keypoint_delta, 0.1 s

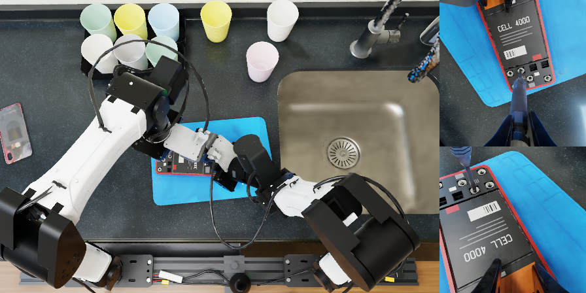R -37 862 203, -71 60 36, 46 0 89, 25. L -131 760 215, 0 100 -2, -42 -2 -91, 14. Camera 887, -1 96 26, 100 1 0

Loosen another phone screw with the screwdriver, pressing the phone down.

R503507496502506494506506502 L498500500506500514494499490
